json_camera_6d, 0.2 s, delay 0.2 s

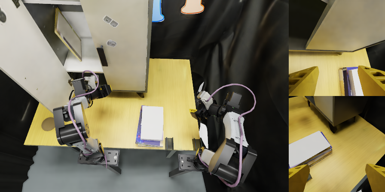R 272 44 913, -62 -23 75, 63 -72 29, 83. L -224 -41 1011, 51 -32 80, 81 -14 -57, 60. Camera 1160, 2 -47 -88
{"right": {"position": [0.272, 0.044, 0.913], "rotation": [-0.476, -0.649, -0.593, 0.626, -0.724, 0.290], "gripper": 0.083}, "left": {"position": [-0.224, -0.041, 1.011], "rotation": [-0.301, -0.935, -0.188, 0.807, -0.145, -0.572], "gripper": 0.060}}

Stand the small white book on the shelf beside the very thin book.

{"right": {"position": [0.245, 0.068, 0.964], "rotation": [-0.505, -0.565, -0.652, 0.476, -0.813, 0.336], "gripper": 0.078}, "left": {"position": [-0.176, 0.007, 1.031], "rotation": [-0.259, -0.966, 0.011, 0.706, -0.197, -0.680], "gripper": 0.067}}
